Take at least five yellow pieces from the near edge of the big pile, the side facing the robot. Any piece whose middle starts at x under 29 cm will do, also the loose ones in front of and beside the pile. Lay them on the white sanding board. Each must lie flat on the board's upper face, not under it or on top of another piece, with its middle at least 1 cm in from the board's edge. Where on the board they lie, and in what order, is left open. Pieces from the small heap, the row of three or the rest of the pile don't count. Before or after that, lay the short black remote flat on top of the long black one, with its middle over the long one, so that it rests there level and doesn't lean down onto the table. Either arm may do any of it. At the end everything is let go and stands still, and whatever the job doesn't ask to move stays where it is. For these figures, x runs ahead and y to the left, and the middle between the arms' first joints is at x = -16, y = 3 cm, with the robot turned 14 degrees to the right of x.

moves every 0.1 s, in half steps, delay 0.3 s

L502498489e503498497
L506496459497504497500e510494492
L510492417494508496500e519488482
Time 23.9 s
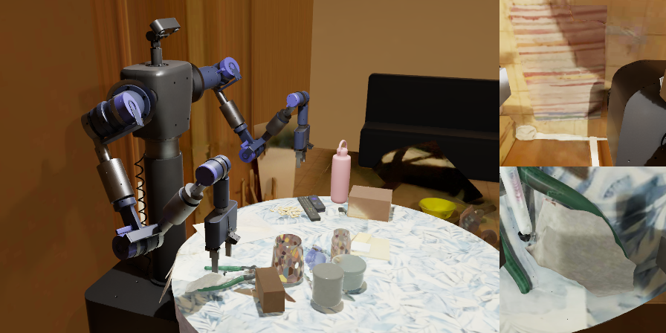C521 R477703575500600500464500407090e421688586 L561703796499600497468497405090e509689821

L507488382493512494500e529482470
L499484353493514494500e537476461
L484484335494514496500e543468454
L466486329495516498500e543462450
L449492333496514500500e544458447
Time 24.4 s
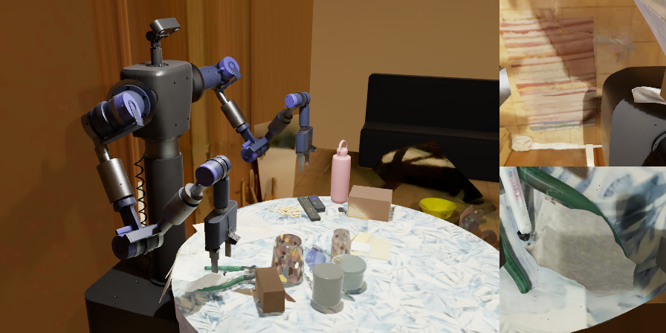C521 R477703575500600500464500407090e421688586 L563700772502600494461496408090e515684814

L433500343498510501500e542456446
L423510362503508501500e537454446
L420516387505506502500e534452449
L424522411508502504500e530454455
L433526435508498504500e523460459
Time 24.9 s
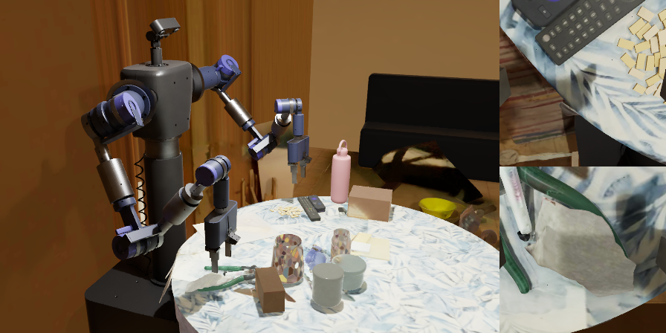C521 R477703575500600500464500407090e421688586 L548700728502600493453495412090e526673801

L445524456507496502500e516468468
L460520472507498502500e511476477
L477512485e506486487
L490506495e502496499
L496502500
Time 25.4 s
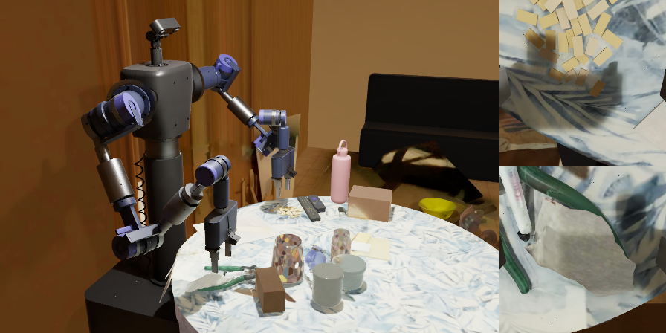C521 R477703575500600500464500407090e421688586 L533706712501600500455501411090e532664791

L496500500
L496500500
L496502500
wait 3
L498500501500496500500e498502501
L496504501500488500500e498504501
L494510500500480500500e497504503
L490512502500472500500e495506504
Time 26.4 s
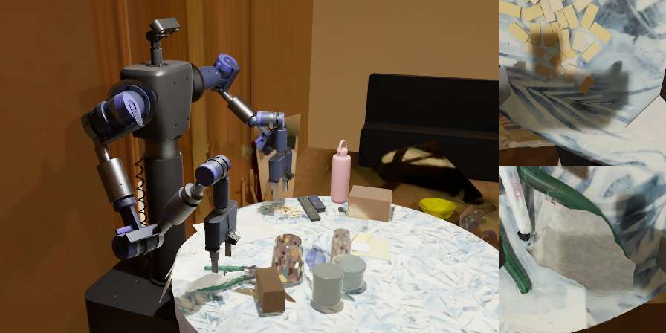C521 R477703575500600500464500407090e421688586 L531706711500600500456500410090e533662789

L486514503500464500500e493510505
L484518504500460500500e491512505
L484520504500456500500e491512505
L482520504500452500500e491512505
L481520505500452500500e491512505
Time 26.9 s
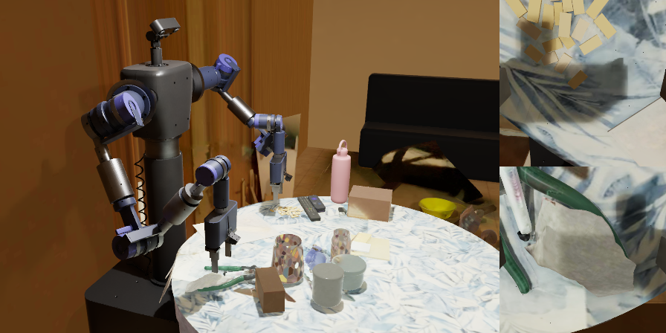C521 R477703575500600500464500407090e421688586 L528710711500600500484500401090e532664790

L481520505500454500500e491512505
L482520504500456500500e491512505
L484518504500458500500e491510505
L484516504500462500500e492510503
L486512503500470500500e492508503
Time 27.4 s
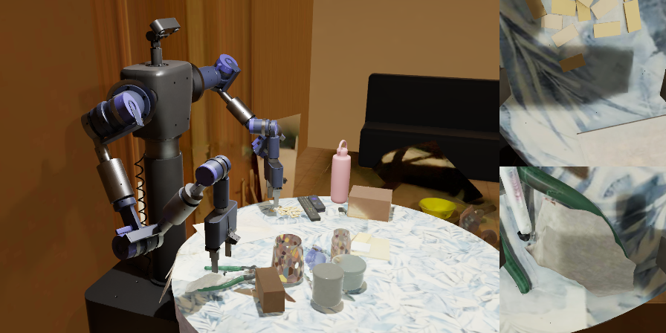C521 R477703575500600500464500407090e421688586 L523715712500600500529500404090e529667792

L491510503500478500500e494506502
L494506502500488500500e498502501
Le499500498
hold
hold
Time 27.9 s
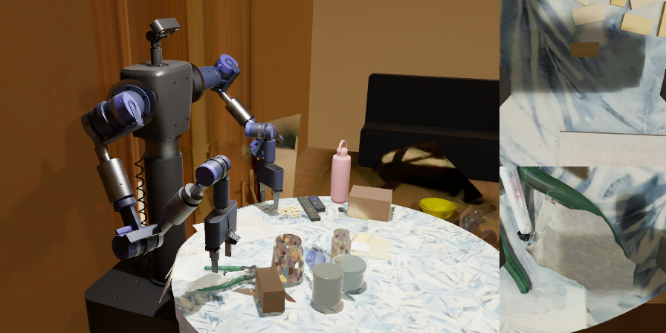C521 R477703575500600500464500407090e421688586 L520718713500600500552500414090e528669793

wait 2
L502502499500498500460
L502504499500498500460
L500504500500500500460
L501504502500500500473
L503504501500500500488
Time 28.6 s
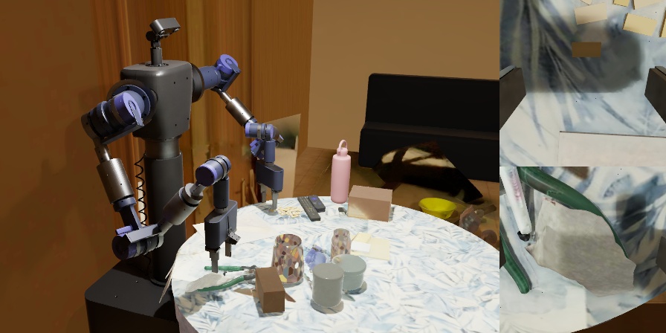C521 R477703575500600500464500407090e421688586 L519718713500600499552499415054e528669793

L503504501
hold
L501504502
L503506501
L503504501
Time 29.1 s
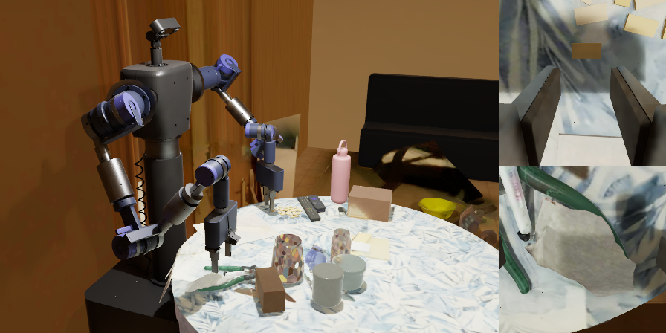C521 R477703575500600500464500407090e421688586 L520719713500600499553499415029e528670794

L501504502
L503506501
L502506499
hold
hold
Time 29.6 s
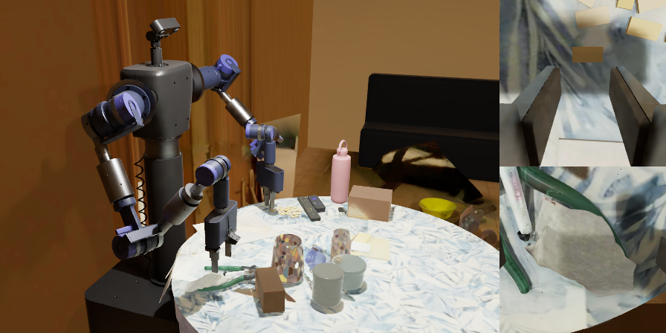C521 R477703575500600500464500407090e421688586 L520720714500600499553499415029e528670794

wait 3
L506504504
L513508506
L511508507
L505510502
L502512499
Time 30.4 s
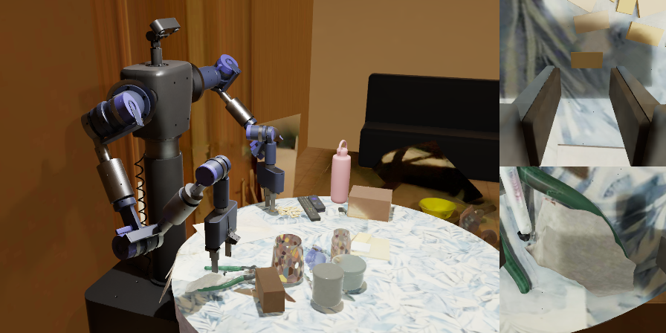C521 R477703575500600500464500407090e421688586 L521722714500600499552499415029e528670795

L500508500
L500506500
L500506500
L500504500500500500487
L500502500500500500487
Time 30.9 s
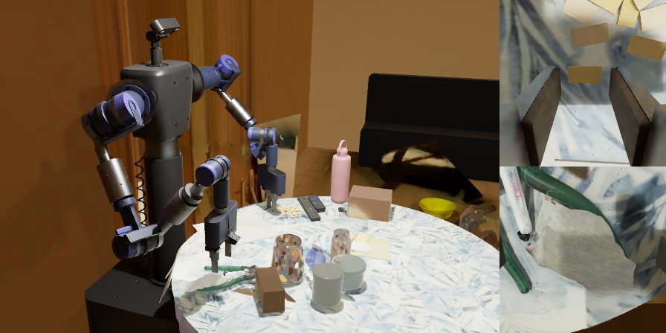C521 R477703575500600500464500407090e421688586 L522724714500600499553499415029e528671796

L500506504
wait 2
L499488503500500500506
L501476502
L502474499
L499476498
L500488500
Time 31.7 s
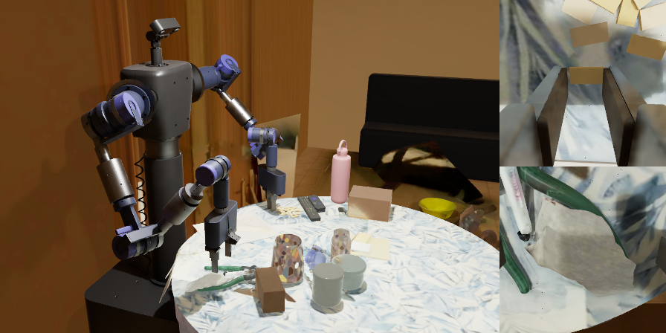C521 R477703575500600500464500407090e421688586 L522723715500600499552499415020e528671796

hold
hold
hold
L454504462501506502500e483500459
L366510398501518502500e444496390
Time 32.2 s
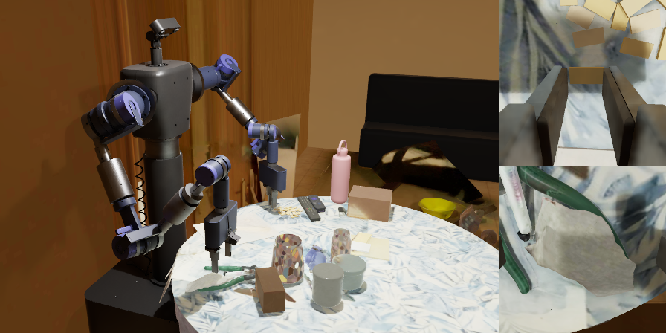C521 R477703575500600500464500407090e421688586 L523719715501600499553499415020e527669792

L349506392500522500500e433492382
L423500448499512498500e464494443
L486500490
hold
hold
hold
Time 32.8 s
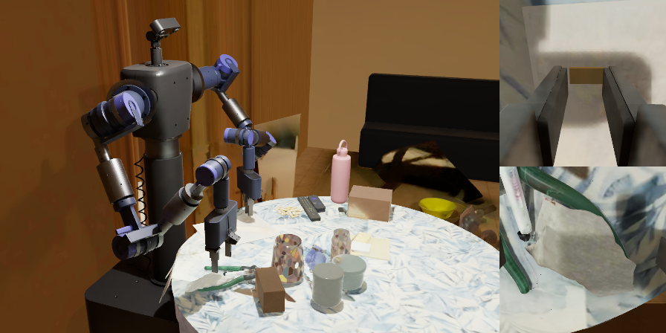C521 R477703575500600500464500407090e421688586 L499720698500600499542499409020e519668777

hold
L500506500
L500510500
L500508500
L500506500
L500506500
L500504500500500500514
L500502500500500500509e511492500
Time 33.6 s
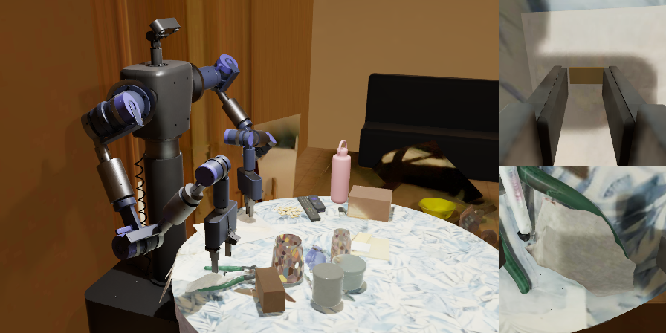C521 R477703575500600500464500407090e421688586 L499722698501600500543499410020e519668778

L500492500e515488499
L502480499
L500476500
L500476500
L500486500
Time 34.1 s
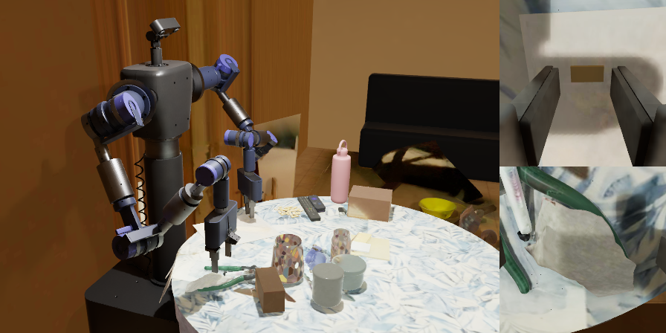C521 R477703575500600500464500407090e421688586 L500721698501600499543499410030e520667777

hold
hold
hold
L513500500e501502504
L545502500498504501500e502506512
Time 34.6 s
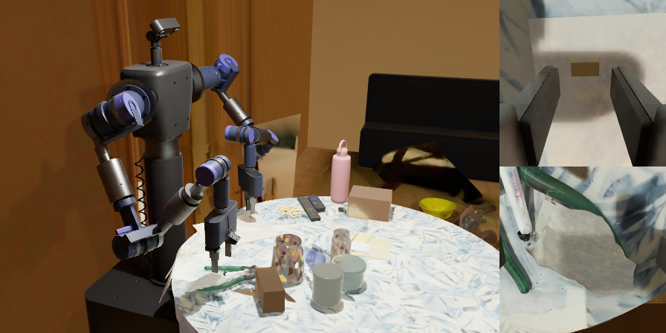C521 R477703575500600500464500407090e421688586 L500718698501600499543499410030e521666777

L579504505498510501500e504512522
L601506514500510500500e503514526
L603508524500510500500e503514526
L587510527502508499500e503512525
L554510520503504501500e503506514
L520504508e500502506
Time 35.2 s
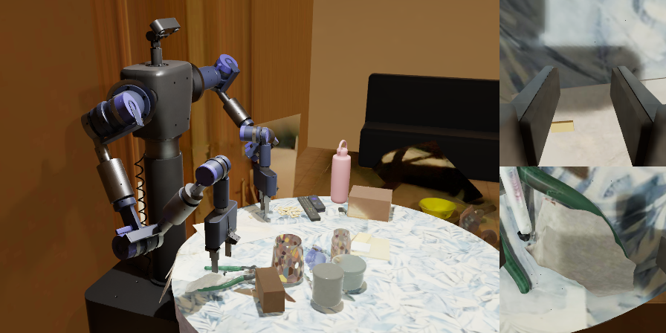C521 R477703575500600500464500407090e421688586 L520718700500600498534498406030e522668781

hold
hold
hold
hold
L510506505
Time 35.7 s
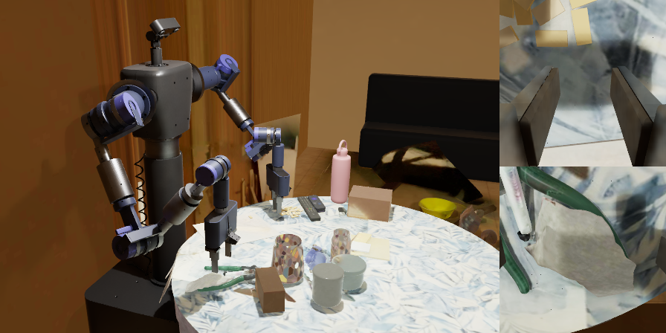C521 R477703575500600500464500407090e421688586 L527720703500600499533499406030e522670784

L521510509
L523512511
L515508507
L505510502
L502512499
L500510500
L500506500
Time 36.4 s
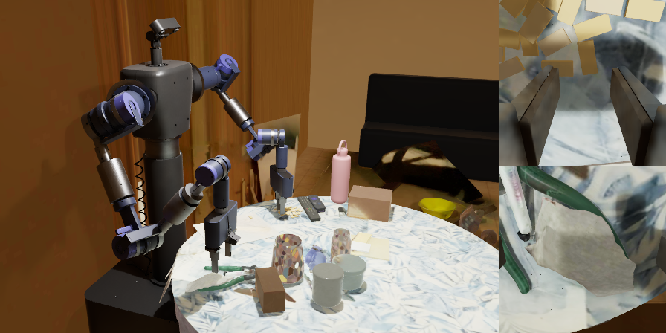C521 R477703575500600500464500407090e421688586 L531722705500600500533500406030e523670786

L492502496
L483500495
L490500495
L490502497
L486502497
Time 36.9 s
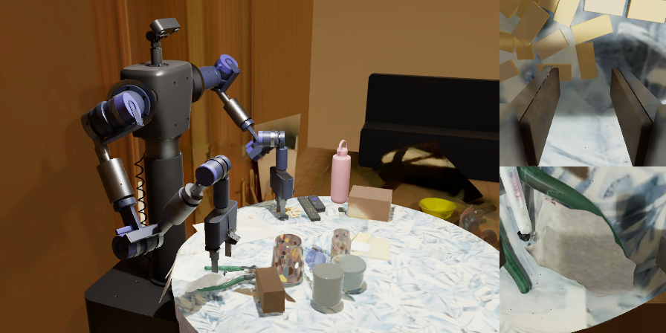C521 R477703575500600500464500407090e421688586 L531723705501600500533500405030e523671786

L486500497
L492490496
L497482499
L496478508
L492478514
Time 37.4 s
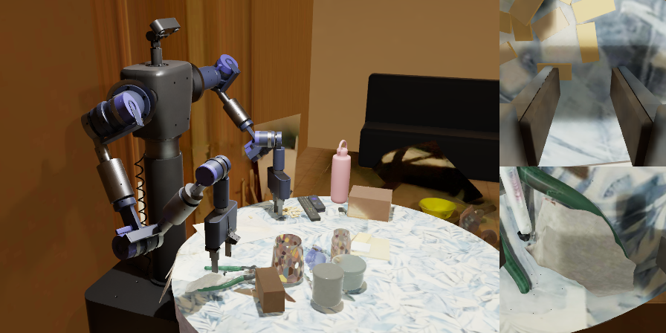C521 R477703575500600500464500407090e421688586 L528723704500600500533500405030e522671785

L490482514
L496490508
hold
hold
hold
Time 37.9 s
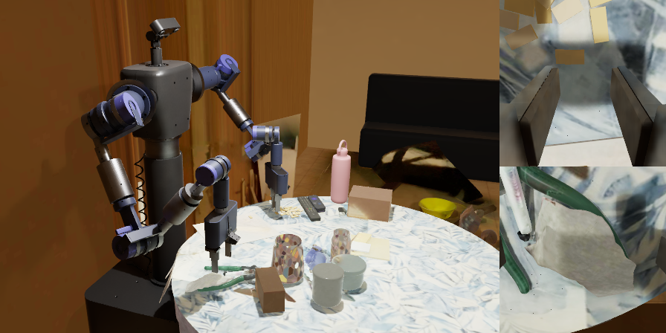C521 R477703575500600500464500407090e421688586 L526718705500600499532499405030e522671786

L502508506
L502516510
L502516510
L503514509
L502510506
L501512502
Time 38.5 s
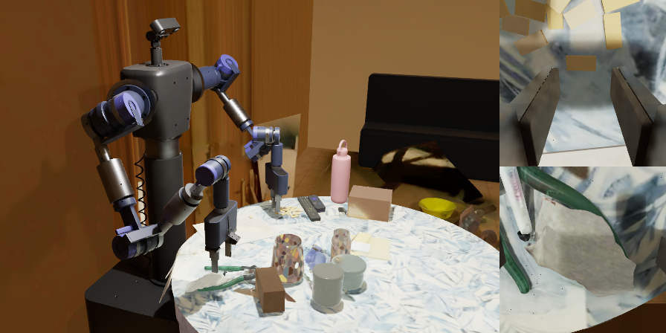C521 R477703575500600500464500407090e421688586 L526721708500600500533500406030e522672787

L500512500
L501508502
L502506499
L502508499
L500504500500500500486
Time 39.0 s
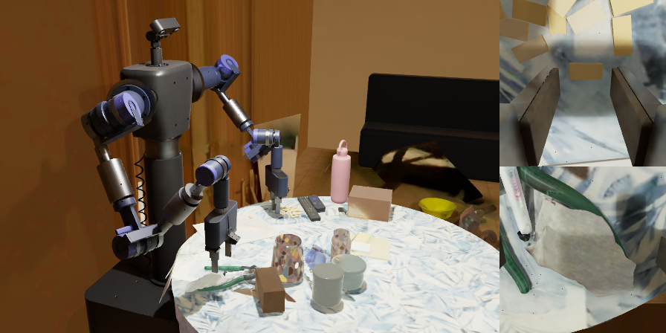C521 R477703575500600500464500407090e421688586 L526723708500600500533500406030e521673789

L500500500499500498486
L499504503500500500495
hold
hold
hold
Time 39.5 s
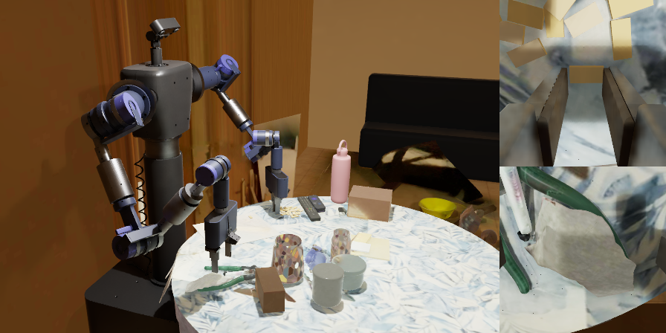C521 R477703575500600500464500407090e421688586 L527724708500600499533499406020e521673789

L500488500500500500506
L501476502
L500472500
L500476500
L499488498
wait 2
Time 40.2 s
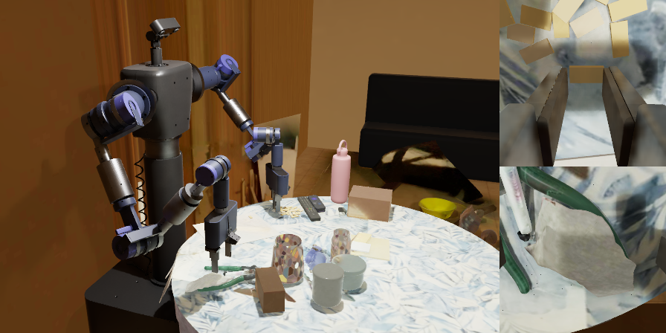C521 R477703575500600500464500407090e421688586 L527720709500600500533500406020e522672788

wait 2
L471504474500494500500e487498477
L409510421500484500500e460492427
L364508386500478500500e438484395
L386500410500484500500e445484414
L447498462e474492465
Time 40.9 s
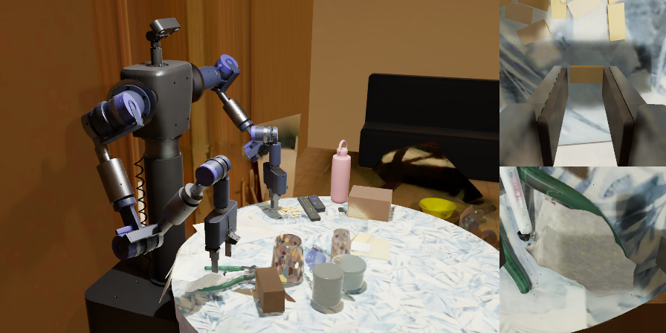C521 R477703575500600500464500407090e421688586 L519720702500600500540500408020e519671783

L491500493
hold
hold
hold
L501506502
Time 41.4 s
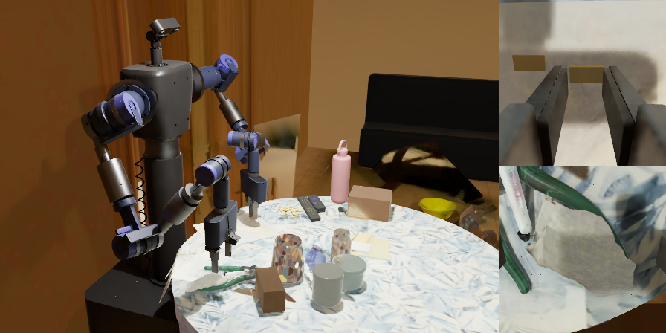C521 R477703575500600500464500407090e421688586 L503720689500600499546499411020e512669771

L500510500
L500508500
L500506500e519490506
L500508500e524488506
L503504501499500498514
L500500500500500500509
L500490500
L500480500
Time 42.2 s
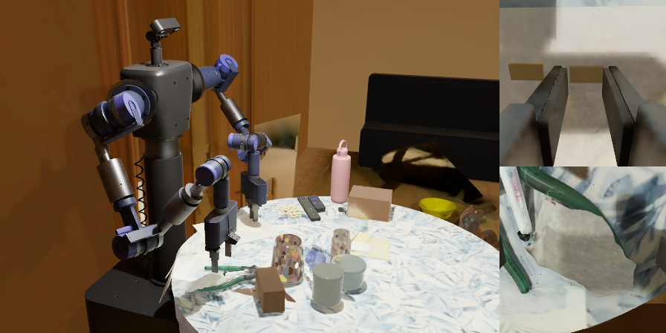C521 R477703575500600500464500407090e421688586 L503723690500600500546500411030e514667771

L500476500e522480496
L500476500e526476497
L502488499
L502498499
hold
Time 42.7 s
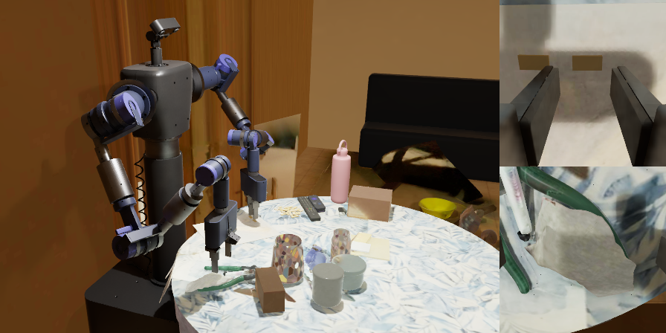C521 R477703575500600500464500407090e421688586 L503718690500600500546500411030e517666771

hold
L528504530500494500500e516512530
L589514597499482503500e544532601
L628516651500476500500e558538651
L604510632501480497500e543526627
L544504561502490499500e516510556
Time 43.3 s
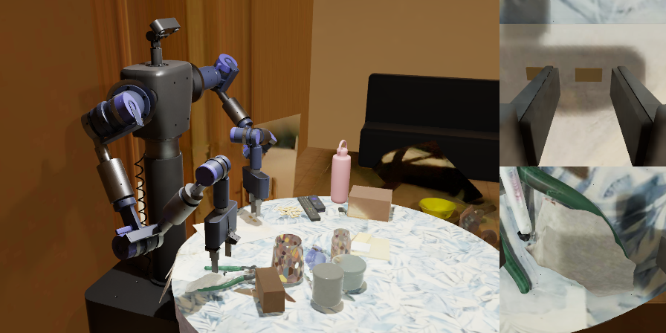C521 R477703575500600500464500407090e421688586 L508718695499600499549499413030e520665775

L509502512
hold
hold
hold
L503506503
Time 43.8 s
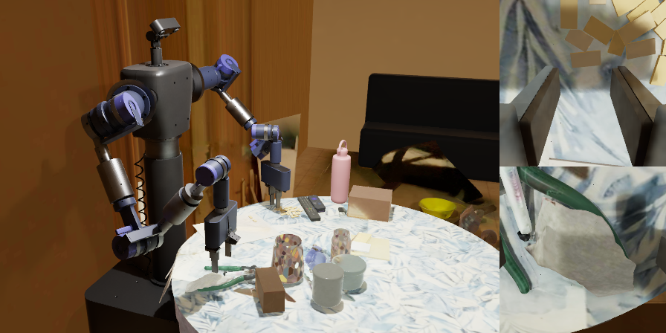C521 R477703575500600500464500407090e421688586 L526720716501600500559500419030e528671796

L506514504
L506514504
L503514503
L501514502
L500508500
L500506500
L500506500
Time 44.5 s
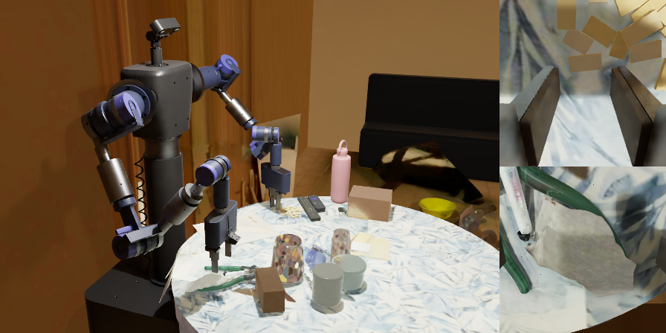C521 R477703575500600500464500407090e421688586 L526723716500600500559500419030e527671797

L500504500500500500486
L501502502500500500486
L503504503500500500495
hold
hold
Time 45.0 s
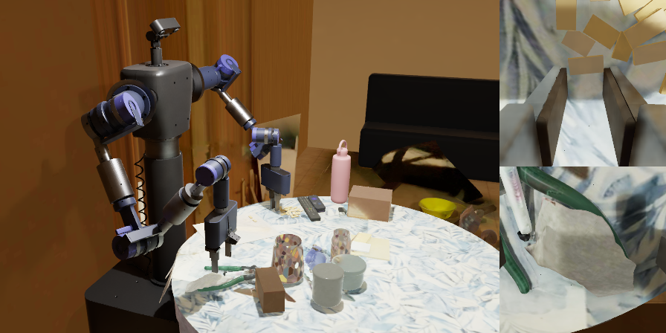C521 R477703575500600500464500407090e421688586 L526724716500600500559500419020e527671797

L500488500500500500506
L500476500
L501472502
L502478499
L502490499
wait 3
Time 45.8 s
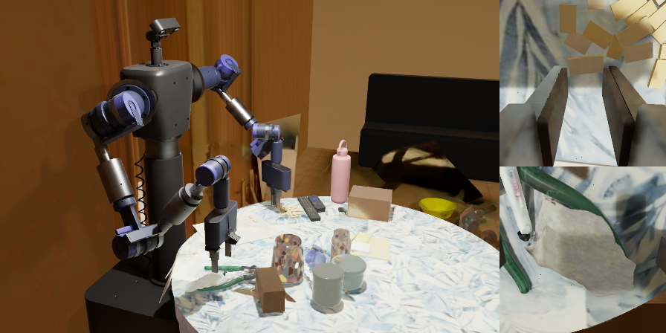C521 R477703575500600500464500407090e421688586 L527720716500600500559500419020e528670796

L491502482500504500500e496498484
L471506438499510503500e484492446
L447508392499518503500e468482403
L427504367500522500500e457470377
L422500369499522498500e448462378
L432494391499520498500e451464401
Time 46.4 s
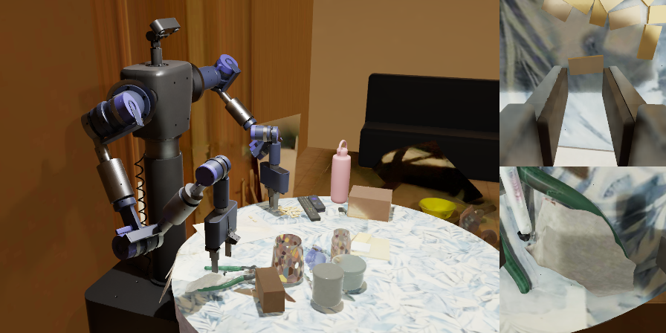C521 R477703575500600500464500407090e421688586 L522720708499600500554501416020e526669789

L455494431499514498500e466474438
L481496473e487490477
L496498495
hold
hold
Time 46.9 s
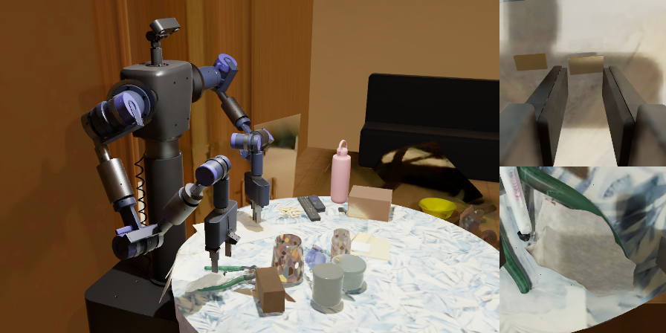C521 R477703575500600500464500407090e421688586 L506720681500600499540499408020e515661764

hold
L502506499
L502510499
L500508500
L498506501e516488503
L500508500e520486503
L504504500500500500514
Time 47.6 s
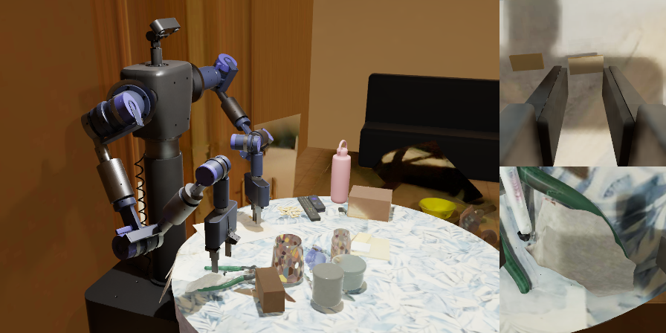C521 R477703575500600500464500407090e421688586 L506721681500600500540500408020e515661764

L500500500500500500508
L500490500
L500480500
L500476500500500500493e522476496
L500478500500500500493e525474497
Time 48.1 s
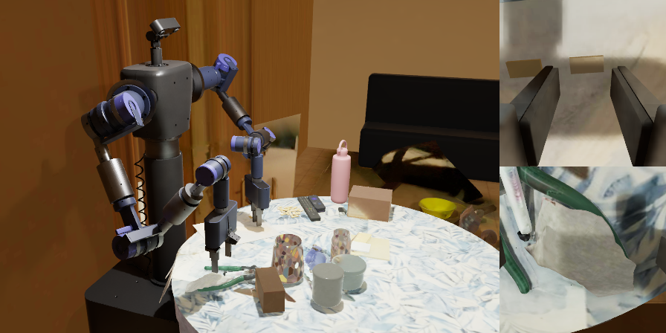C521 R477703575500600500464500407090e421688586 L506722681500600500539500408029e518659764

L504486499
L502496499
hold
hold
L507502514500502500500e506510515
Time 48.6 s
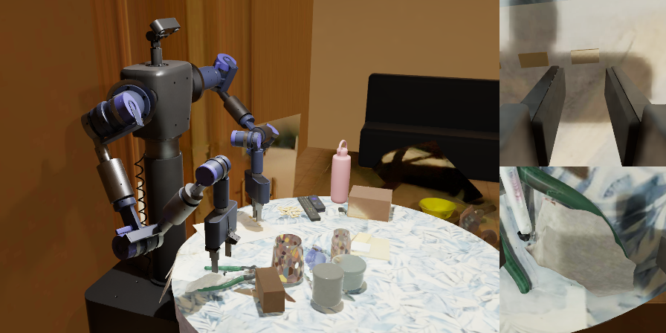C521 R477703575500600500464500407090e421688586 L507718681500600500539500408023e521657766

L530508553499510503500e519530553
L557514601500518504500e532552597
L573514635501520502500e535560628
L576512647500520500500e529554636
L566506633501516497500e518542623
L542502591501508497500e508524580
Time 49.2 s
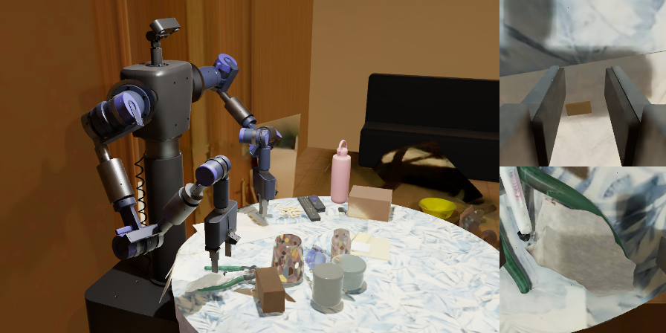C521 R477703575500600500464500407090e421688586 L517719699498600499528499404023e526663780

L516502537e504508533
L503502508
hold
hold
hold
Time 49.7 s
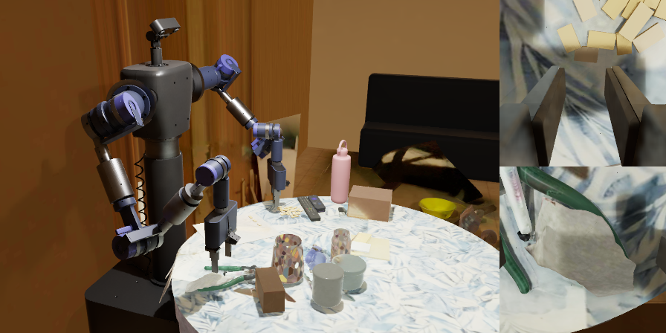C521 R477703575500600500464500407090e421688586 L527720720500600500520500402023e529671800

L503508503
L506514504
L506514504
L503514503
L501514502
L500508500
L500506500
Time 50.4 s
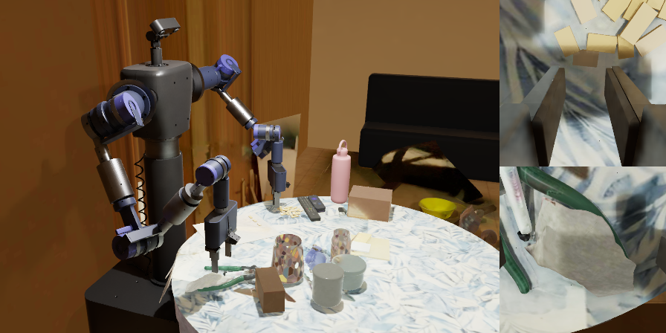C521 R477703575500600500464500407090e421688586 L528722720500600499520500402023e529671801

L500508500
L500504500500502500489
L500500500500502500489
L500504504502500499495
L499502503
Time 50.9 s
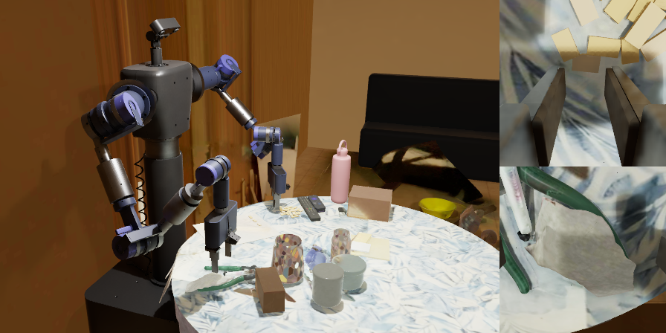C521 R477703575500600500464500407090e421688586 L528724720500600499520500402020e529671801

hold
L500488500500500500506
L500476500
L500472500
L500476500
L502490499
hold
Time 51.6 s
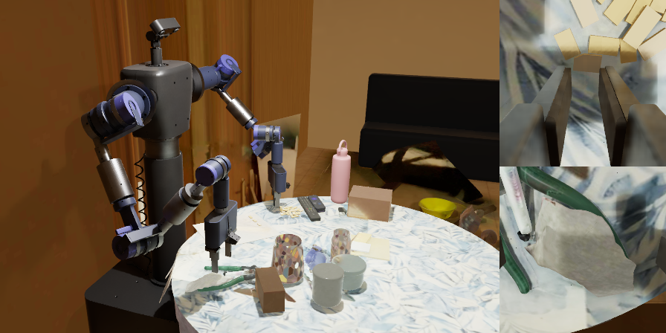C521 R477703575500600500464500407090e421688586 L528721720500600500519500402016e529671801

hold
hold
L495500487500504500500e498498488
L485506448499514503500e490492455
L472510402499524503500e481484415
L459508372499532503500e470472385
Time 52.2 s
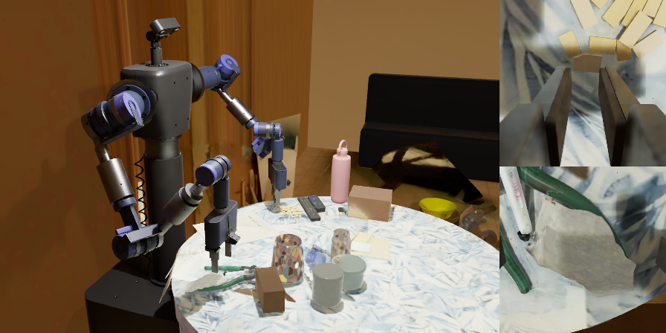C521 R477703575500600500464500407090e421688586 L528719719500600500519500402016e529669796

L446504360499536503500e459462372
L443498363497536499500e452454375
L447494379499534496500e448454389
L457490407500528496500e455458412
L471492445499516498500e470472447
